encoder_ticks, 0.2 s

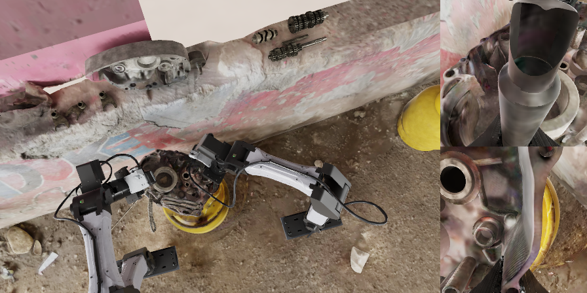R joints 49 99 78 -47 -10 2, 241 21 132, 11 38 -92, 75 -64 -17, 9. L joints 6 67 58 -59 48 80, 250 202 219, 32 -71 -63, -95 -21 -25, 11. Camera -10 44 1120, 32 -8 -95, -25 -97 0
2604,3179,2936,1510,1937,2073,9,2121,2814,2711,1378,2589,2954,11

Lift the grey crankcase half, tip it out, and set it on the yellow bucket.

2546,3056,2921,1499,1825,2027,0,2004,2763,2848,1416,2523,2790,0
